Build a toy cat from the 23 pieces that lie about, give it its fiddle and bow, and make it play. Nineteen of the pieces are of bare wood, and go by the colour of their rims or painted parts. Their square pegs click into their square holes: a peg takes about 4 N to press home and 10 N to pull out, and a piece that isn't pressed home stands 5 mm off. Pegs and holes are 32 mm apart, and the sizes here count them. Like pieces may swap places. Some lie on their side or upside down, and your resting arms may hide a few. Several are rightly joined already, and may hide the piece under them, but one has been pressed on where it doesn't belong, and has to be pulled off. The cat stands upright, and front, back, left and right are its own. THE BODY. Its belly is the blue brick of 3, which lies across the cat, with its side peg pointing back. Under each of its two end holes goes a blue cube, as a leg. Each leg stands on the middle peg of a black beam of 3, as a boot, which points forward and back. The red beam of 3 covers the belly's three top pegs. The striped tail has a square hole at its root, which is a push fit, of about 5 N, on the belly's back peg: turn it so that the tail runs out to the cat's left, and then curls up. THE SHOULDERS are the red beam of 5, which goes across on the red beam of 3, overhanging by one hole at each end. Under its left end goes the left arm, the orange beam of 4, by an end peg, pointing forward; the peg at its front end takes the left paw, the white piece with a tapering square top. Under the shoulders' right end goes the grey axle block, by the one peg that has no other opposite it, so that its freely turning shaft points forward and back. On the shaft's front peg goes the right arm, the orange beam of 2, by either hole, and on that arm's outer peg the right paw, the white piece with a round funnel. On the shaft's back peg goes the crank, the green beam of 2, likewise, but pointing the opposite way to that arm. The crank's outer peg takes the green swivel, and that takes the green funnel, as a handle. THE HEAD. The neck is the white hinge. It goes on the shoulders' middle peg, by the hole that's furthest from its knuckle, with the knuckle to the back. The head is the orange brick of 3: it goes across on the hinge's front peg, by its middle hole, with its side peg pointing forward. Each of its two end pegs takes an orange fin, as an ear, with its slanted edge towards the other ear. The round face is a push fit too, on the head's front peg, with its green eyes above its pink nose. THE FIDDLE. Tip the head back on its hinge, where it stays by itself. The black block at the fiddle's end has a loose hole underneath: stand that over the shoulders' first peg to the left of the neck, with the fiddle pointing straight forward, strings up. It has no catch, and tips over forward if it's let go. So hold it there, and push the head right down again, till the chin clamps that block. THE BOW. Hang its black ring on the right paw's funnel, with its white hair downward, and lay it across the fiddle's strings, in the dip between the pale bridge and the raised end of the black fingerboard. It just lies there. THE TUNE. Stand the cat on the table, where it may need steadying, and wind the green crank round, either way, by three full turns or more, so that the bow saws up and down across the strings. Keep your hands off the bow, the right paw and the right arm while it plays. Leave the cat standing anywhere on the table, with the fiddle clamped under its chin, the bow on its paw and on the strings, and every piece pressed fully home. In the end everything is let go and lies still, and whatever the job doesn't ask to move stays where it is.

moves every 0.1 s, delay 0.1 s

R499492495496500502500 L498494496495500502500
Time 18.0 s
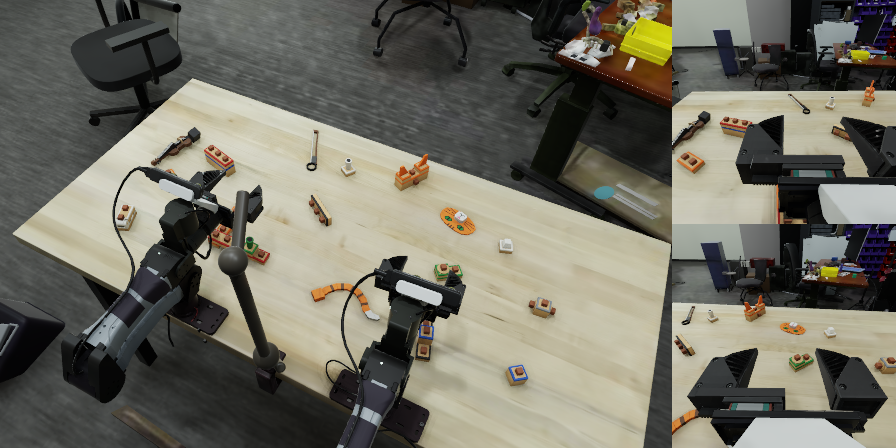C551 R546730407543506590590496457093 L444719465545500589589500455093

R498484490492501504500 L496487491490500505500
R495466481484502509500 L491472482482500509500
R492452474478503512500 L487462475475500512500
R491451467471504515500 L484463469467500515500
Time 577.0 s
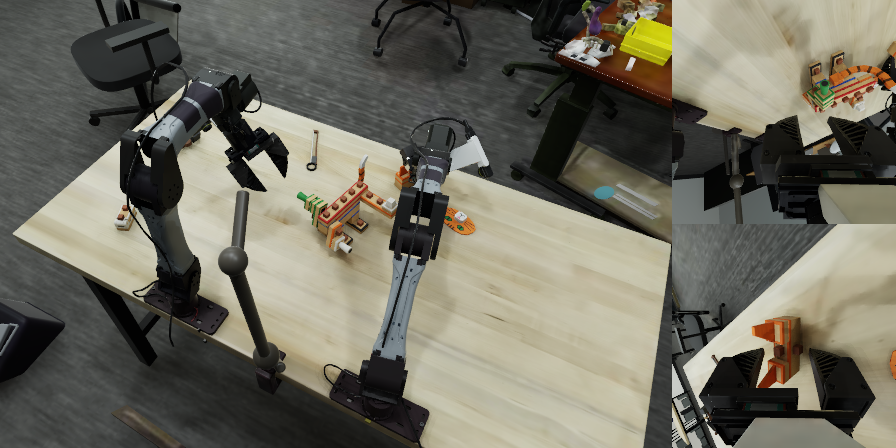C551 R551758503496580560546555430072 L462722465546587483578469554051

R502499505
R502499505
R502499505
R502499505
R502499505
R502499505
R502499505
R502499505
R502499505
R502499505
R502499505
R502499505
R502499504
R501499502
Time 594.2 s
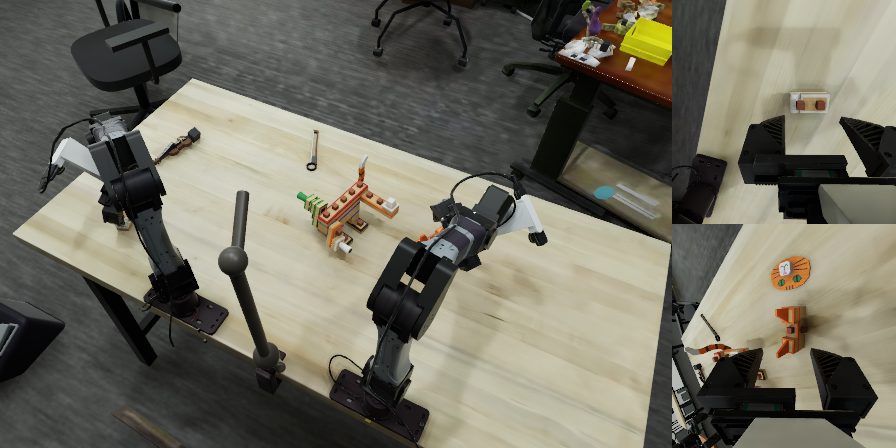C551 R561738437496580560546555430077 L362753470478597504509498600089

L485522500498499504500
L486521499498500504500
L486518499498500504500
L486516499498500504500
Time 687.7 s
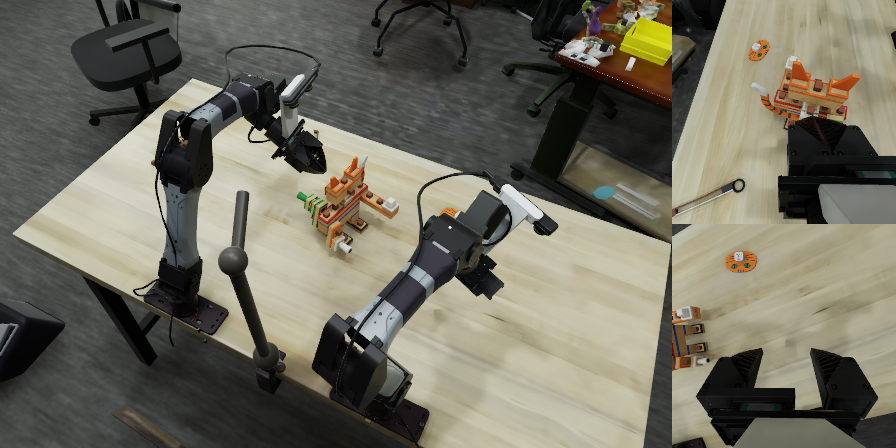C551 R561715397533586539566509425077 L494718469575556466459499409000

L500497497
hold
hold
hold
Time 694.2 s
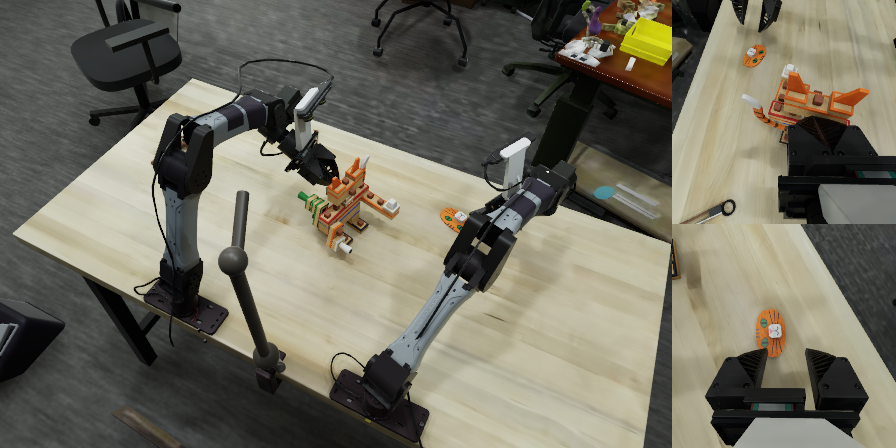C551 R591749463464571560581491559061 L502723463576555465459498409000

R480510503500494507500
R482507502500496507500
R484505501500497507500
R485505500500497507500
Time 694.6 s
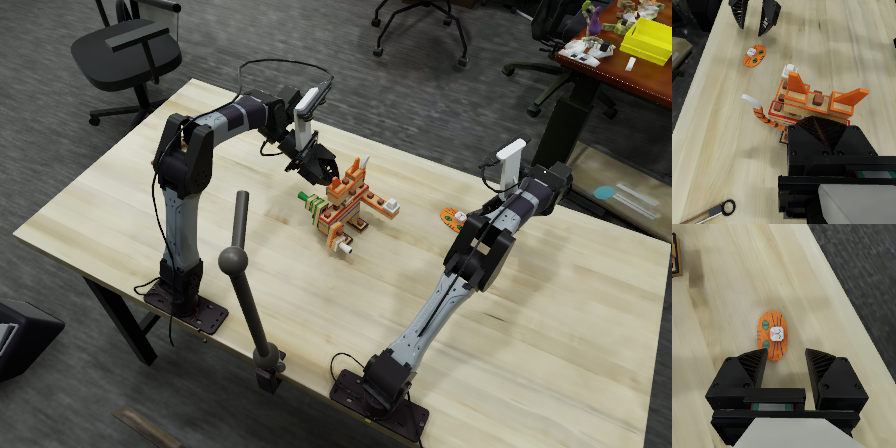C551 R589750463463571559579491561061 L502723463576555465459498409000

R485505500500497507500
R485505500500498507500
R485505500500498507500
R486504500500498507500
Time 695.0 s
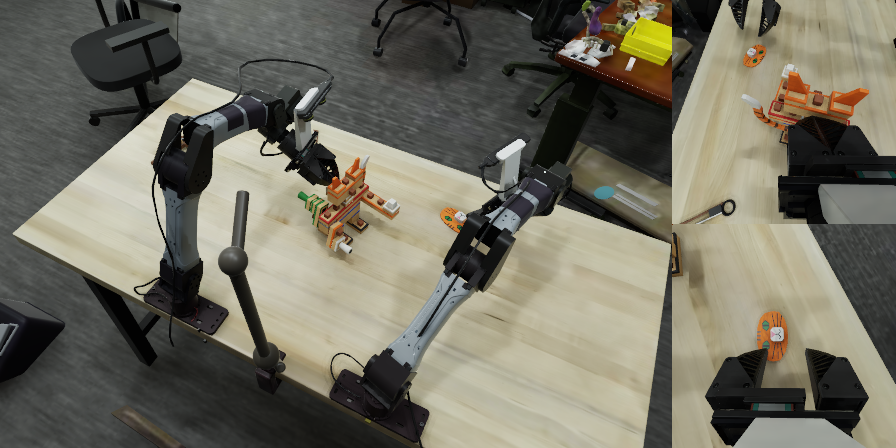C551 R589752463462571559579492561061 L502723463576555465459498409000

R487499501500498506500
R487498501501498506500
R487498501501498506500
R487499501500498506500
R487499501500498506500
R487499501500498506500
R487500501500498506500
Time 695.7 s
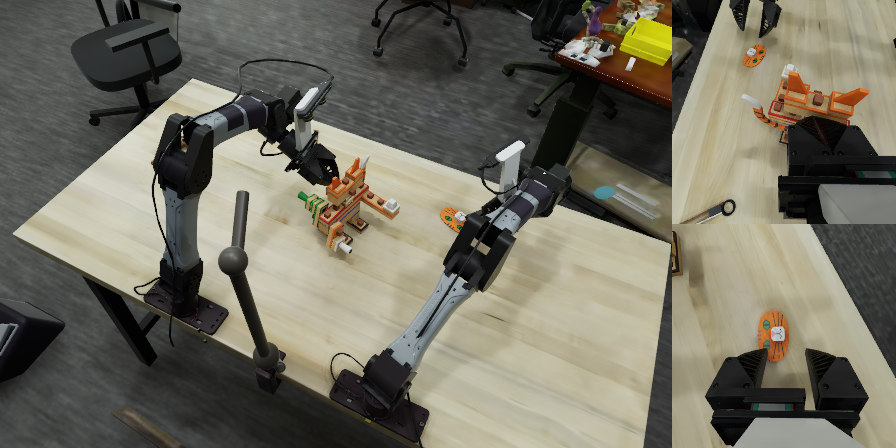C551 R589752463462571559579491561061 L502723463576555465459498409000

R486500500500498507500
R487501500500498506500
R489502500500498506500
R490502500500498505500
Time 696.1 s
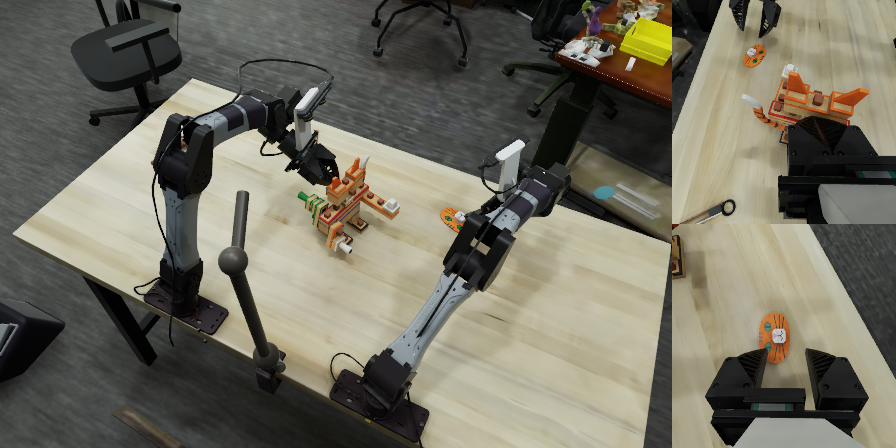C551 R588751464461570559579492561061 L502723463576555465459498409000

R490502500500498505500
R490503499499499505500
R490503499499499505500
R490503499499499505500
R490503499499499505500
R491503499499499505500
R491504499499499505500
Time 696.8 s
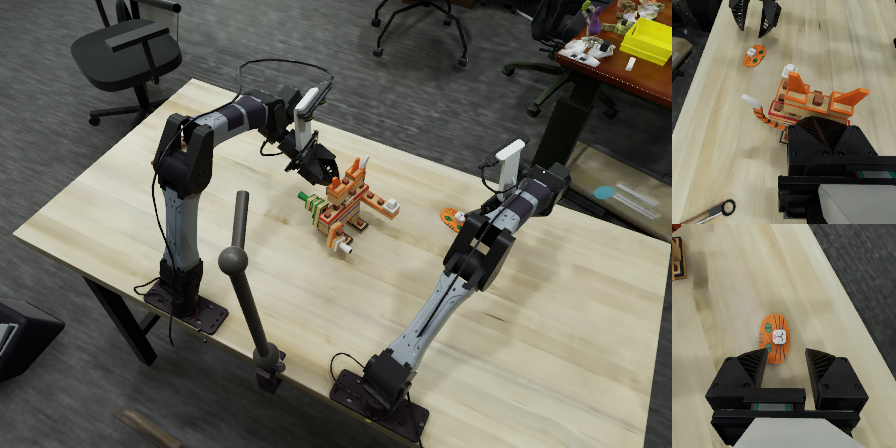C551 R588750464460570560578492562061 L502723463576555465459498409000

R493504499499499504500
R495505499499499503500
R496505498499499503500
R496505499
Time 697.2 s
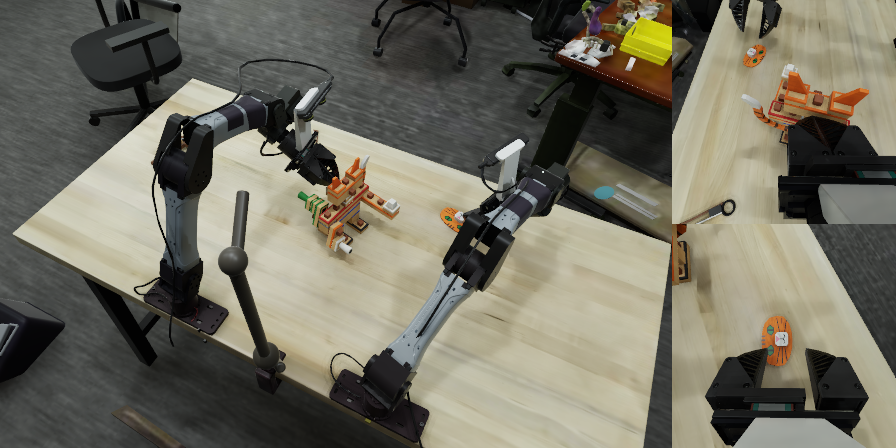C551 R587751464459569559578494562061 L502723463576555465459498409000

R492510501
R489515504
R486519507499499502500
R488512510
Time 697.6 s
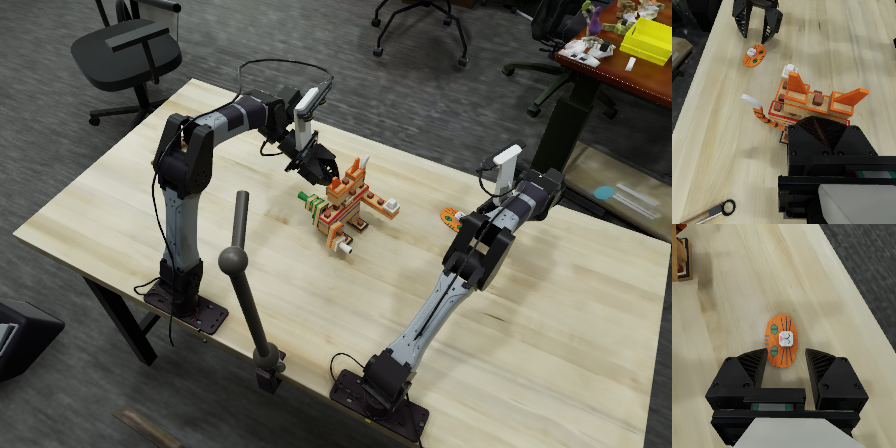C551 R584756463456569557578498563061 L502723463576555465459498409000

R493504513503499498500
R495505511503500498500
R498502510503501498500
R498505508
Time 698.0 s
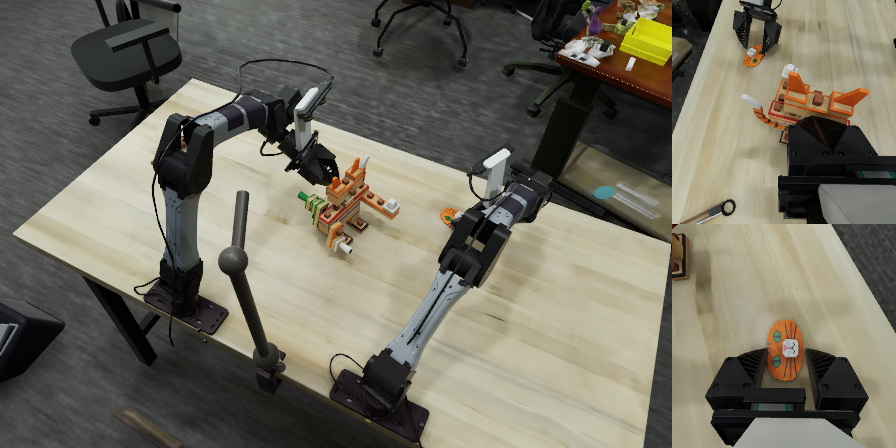C551 R580762466454569556576498565061 L502723463576555465459498409000

R500501507
R500499507502501498500
R501497505
R501497503
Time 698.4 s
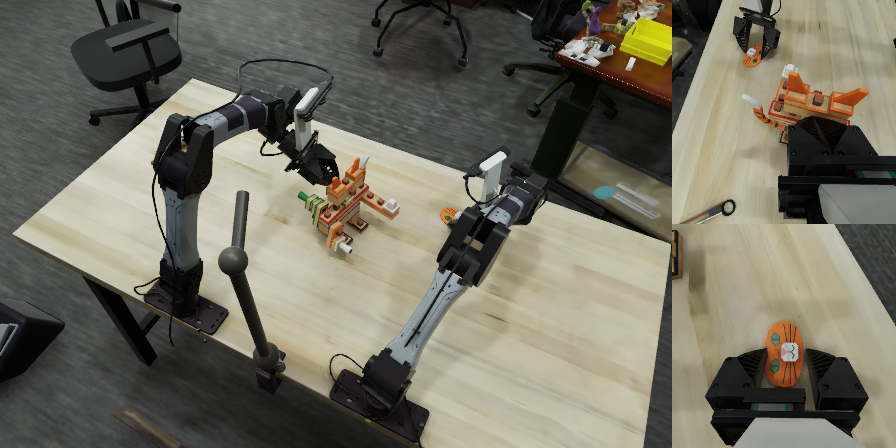C551 R579764467455569557577497564061 L502723463576555465459498409000

R501496502
R501496501
R501496501
R501496501
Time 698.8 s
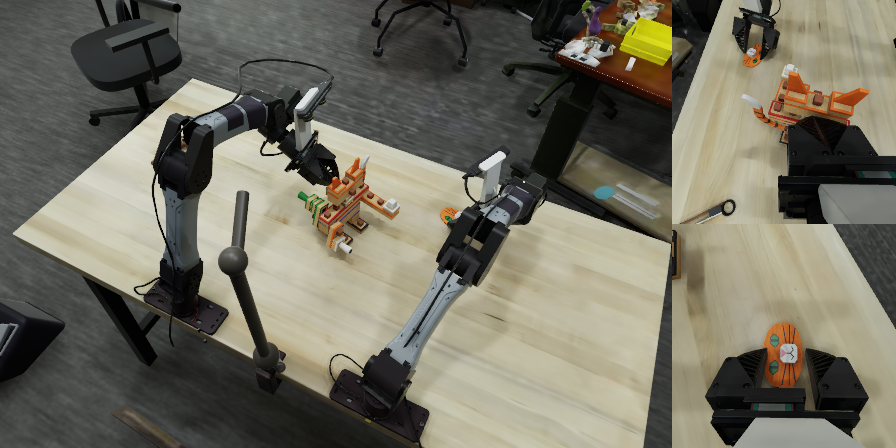C551 R579764468455569557577497564061 L502723463576555465459498409000

R501496501
R501496501
R501496501
R501496501
R501496501
R501496501
R501496501
R501496501
R501496501
R501496501
R501496501
R501496501
R501496501
R501496500
R501496500
R501497500
R501497500
R500497500
R501497500
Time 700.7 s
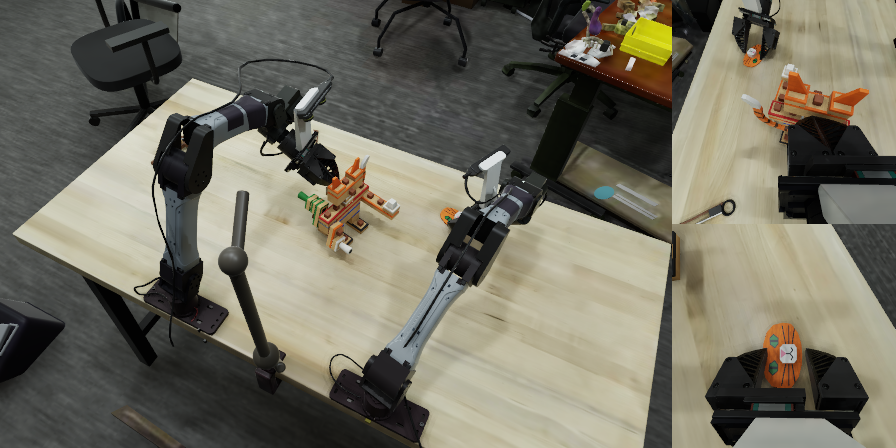C551 R580764468455569557577497564061 L502723463576555465459498409000

R500497500501500499460
R501497499501500499460
R500497499500500500460
R500498498499500500475
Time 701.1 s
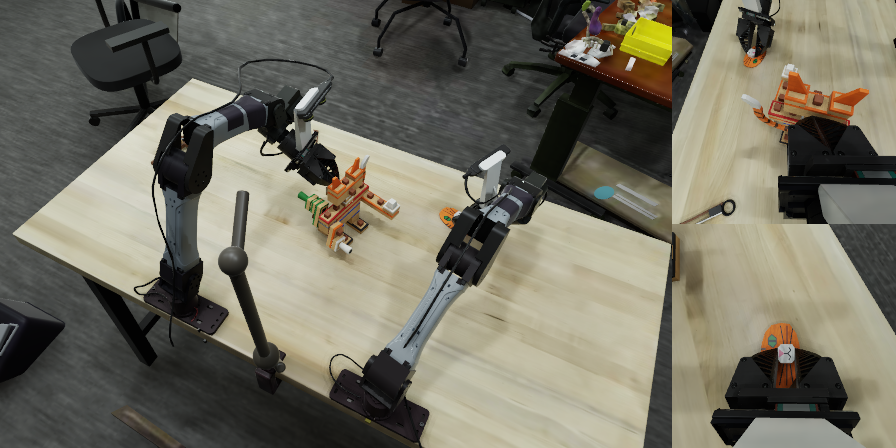C551 R580764469455568558577496564025 L502723463576555465459498409000

R501498498499500500476
R500498498499500500476
R500498498
R501498498
R501498498
R500498498
R501498498
R501498499
R501498499
R501498499
R501498499
R501498499
R501498499
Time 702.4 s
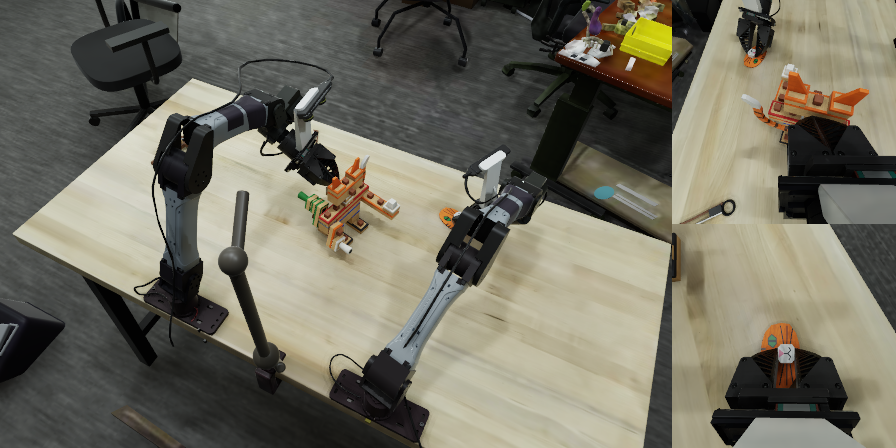C551 R579763468455568558577497564025 L502723463576555465459498409000

R501498499
R501498499
R501498499
R501498499
R501498499
R501498499
R501498499
R502498500
R502498500
R502498500
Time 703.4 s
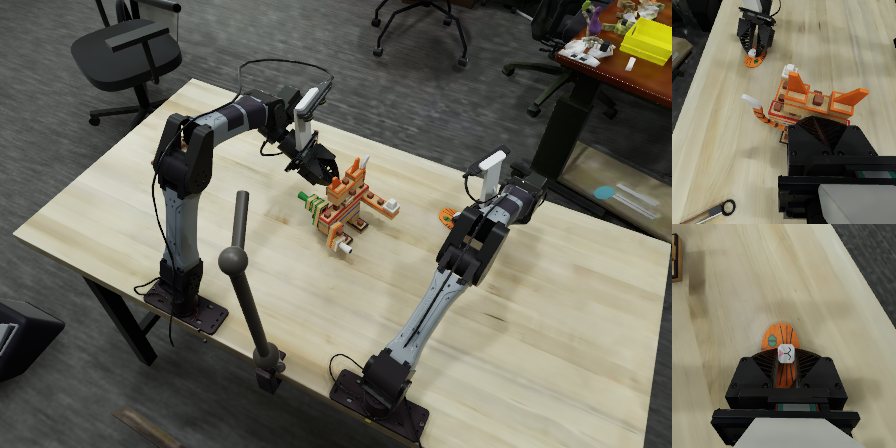C551 R579763468455568557577497564025 L502723463576555465459498409000

hold
hold
R501490500
R501481500
R498462499500508504490
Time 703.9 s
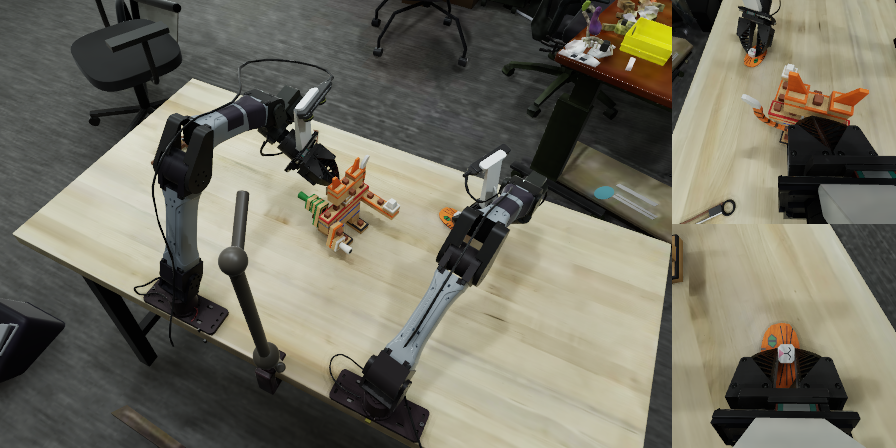C551 R579762468455569557577497564025 L502723463576555465459498409000

R494449497499515509490
R483435491499524517490
R477421492502529520490
R470421493505533524490
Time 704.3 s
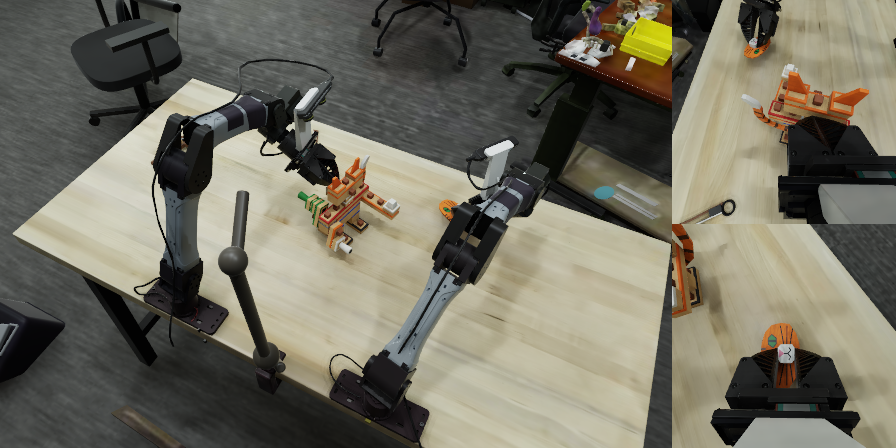C551 R575749464458568560586508551025 L502723463576555465459498409000

R468424497509534527490
R467441498511534530490
R468454499512534533490
R471466500513532534490
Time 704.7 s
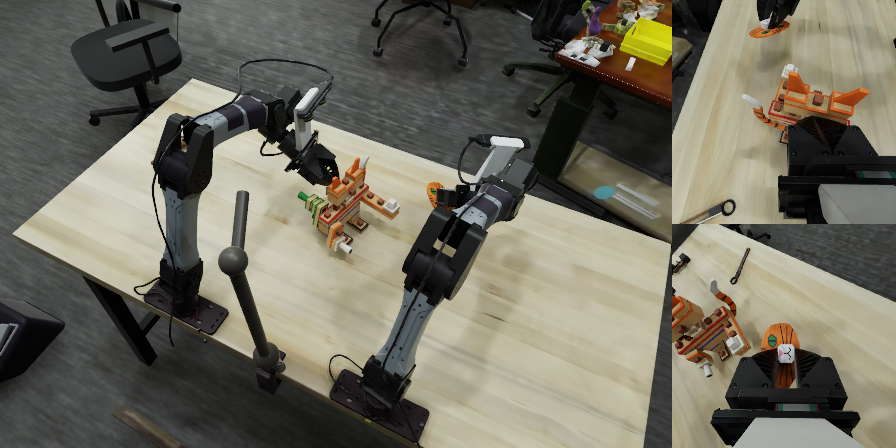C551 R559729456467556576593533516025 L502723463576555465459498409000

R472470501515531534490
R475471502517530535490
R478471501518529535490
R482469501518528535490
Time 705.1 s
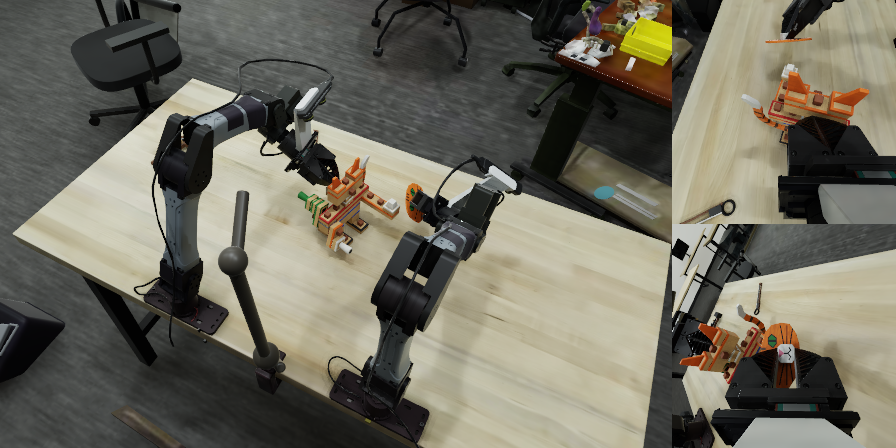C551 R544729451473542587576565492025 L502723463576555465459498409000

R483467500519527536490
R482466497519526537490
R481466494519525538490
R479465491519522538490
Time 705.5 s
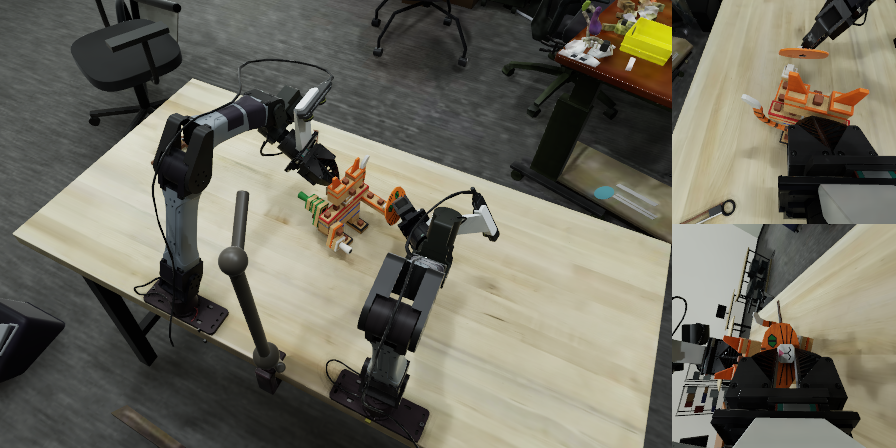C551 R534729449480530593548586483025 L502723463576555465459498409000

R478465489520521537490
R479468495519518532490
R481472500517516527490
R490475509516514517490
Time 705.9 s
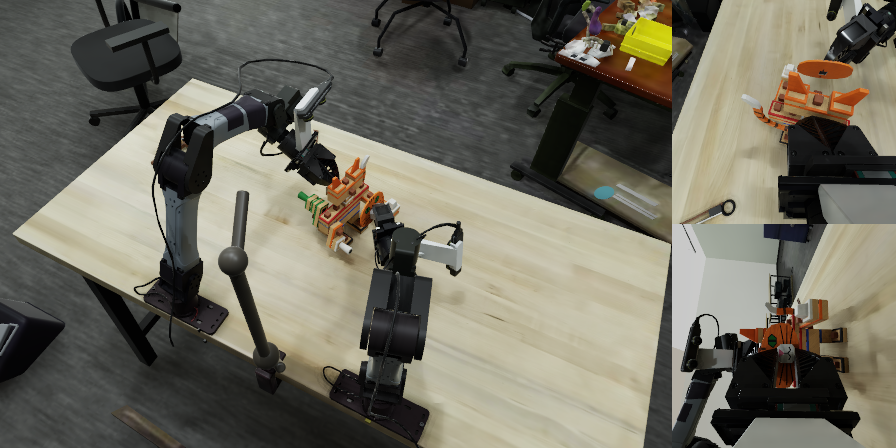C551 R520728445484518597514598484025 L502723463576555465459498409000

R496483513513512510490
R503487512511511505490
R504484511510509503490
R504479510511508501490
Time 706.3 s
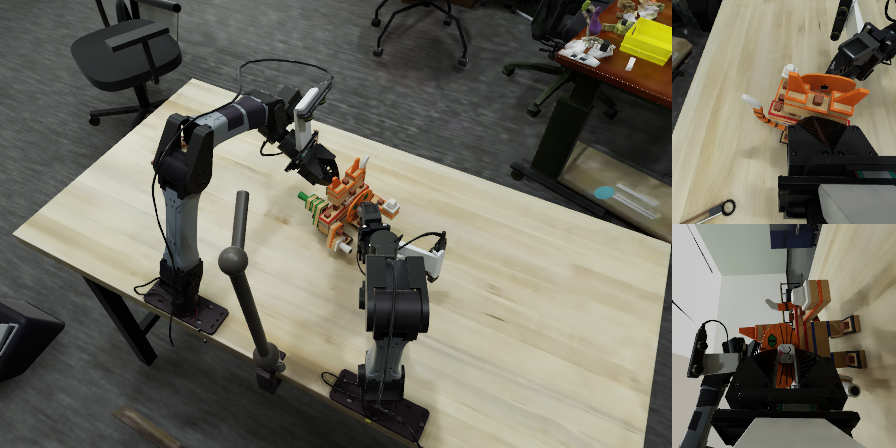C551 R514730449489515598503599485025 L502723463576555465459498409000

R503478510511506501490
R505479507510505500490
R507481505509505500490
R507480503509504500490
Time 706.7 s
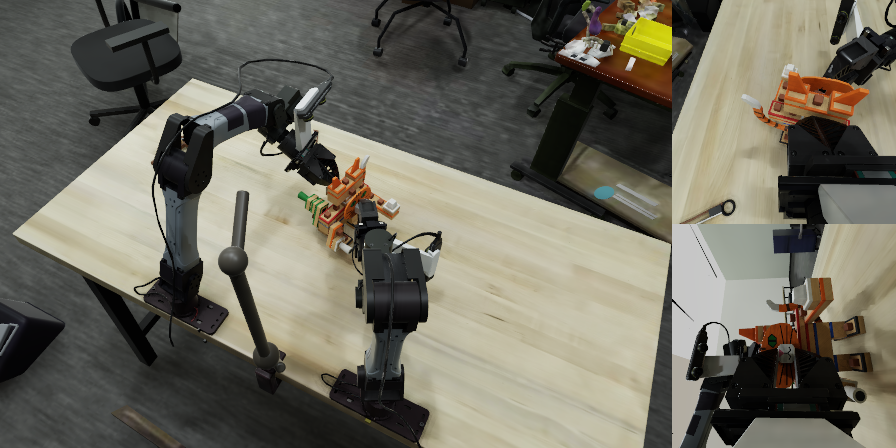C551 R513730450491513599502599487025 L502723463576555465459498409000

R506480503509504500490
R506481503509504500490
R506482503509504500490
R505482503508503500490
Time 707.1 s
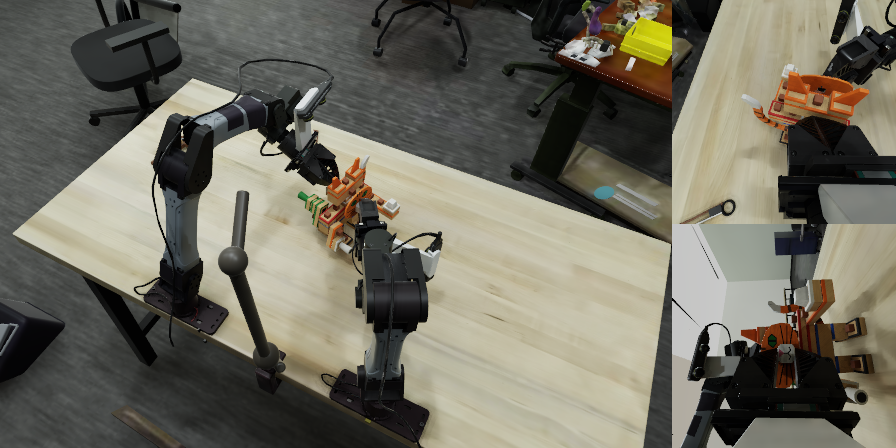C551 R513729451492512599502599488025 L502723463576555465459498409000

R505483503508503500490
R505483503508503500490
R505483503508503500490
R505483503508503500490
R505483503508503500490
R505483503508503500490
